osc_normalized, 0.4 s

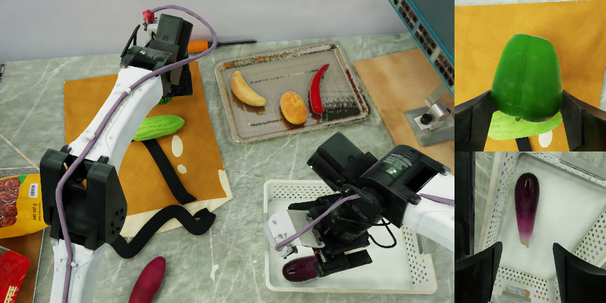R 179 -142 126, -13 33 -94, 97 23 -6, 64. L 564 160 87, 62 26 -74, 17 -97 -20, 77. Camera 21 38 804, 46 -3 -89, -8 -100 -1

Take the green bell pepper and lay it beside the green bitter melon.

[-0.007, 0.000, -0.001, 0.005, 0.008, 0.000, -0.44, 0.000, -0.001, -0.003, 0.000, 0.000, 0.000, 0.17]
